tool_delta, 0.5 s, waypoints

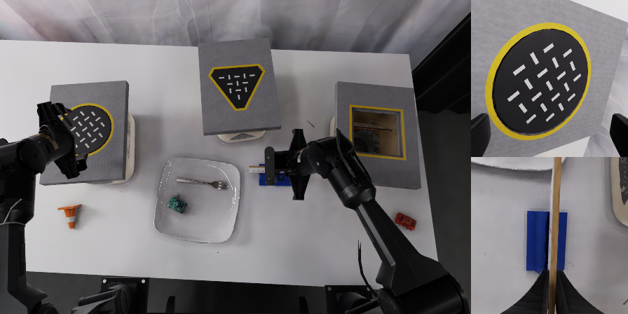R 126 717 185, -19 97 14, 2 -14 99, 5. L -383 631 242, -12 84 53, -21 -54 81, 99. Camera 859, -1 96 29, 100 1 0

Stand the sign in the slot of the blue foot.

R497497513503500501495 L500500500500500500501
